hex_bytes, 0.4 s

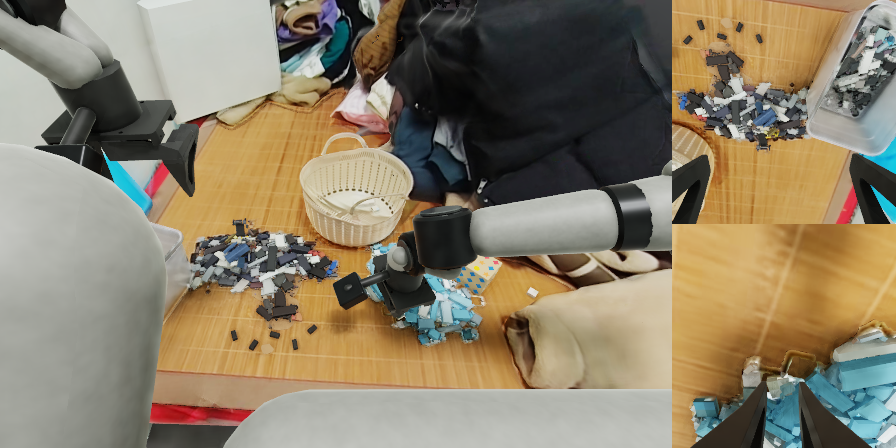R 101 520 302, -1 100 0, -29 0 96, 20. L -220 246 301, 0 100 3, -100 0 -5, 89. Base. Camera 549, 0 72 70, 100 1 0

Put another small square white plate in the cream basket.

8037F482B800800800C9980080080080080080002F800800800
